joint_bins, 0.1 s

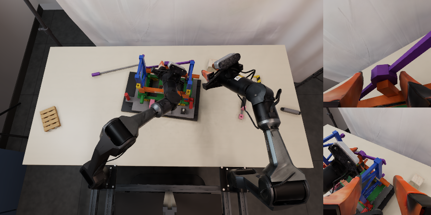R joints 6 79 -68 43 41 -46, 382 -161 328, 68 48 -55, 54 -84 -7, 50. L joints -40 127 -90 87 48 -79, 485 3 184, 93 9 -35, -12 -84 -53, 51. Camera 2 -3 980, 33 3 -94, 2 -100 -3

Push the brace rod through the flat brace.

128 128 128 128 128 128 129 126 123 131 126 130 127 136
